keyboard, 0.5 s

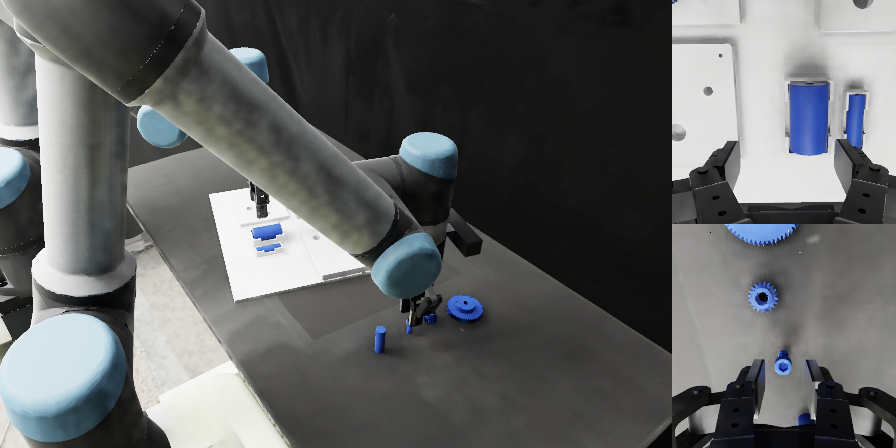R 124 604 616, 0 100 0, 31 0 -95, 27. L -157 570 887, -1 100 0, 31 0 -95, 60. Camera 660, 0 57 82, 100 0 0

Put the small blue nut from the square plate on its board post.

R> x1 L> d1 f2 s2 l1
